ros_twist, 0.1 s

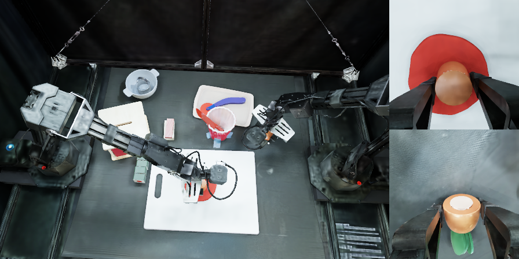R 136 -242 18, -1 0 -100, 69 72 0, 39. L -66 -10 38, 0 -34 -94, -100 1 0, 36. Camera -310 3 958, 43 2 -90, 5 -100 1

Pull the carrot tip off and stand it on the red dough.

right_twist: {linear: {x: 0.000, y: 0.000, z: 0.000}, angular: {x: 0.00, y: 0.00, z: 0.03}}
right_gripper: {position: 0.056}
left_twist: {linear: {x: 0.000, y: 0.000, z: 0.000}, angular: {x: 0.00, y: 0.00, z: 0.00}}
left_gripper: {position: 0.054}
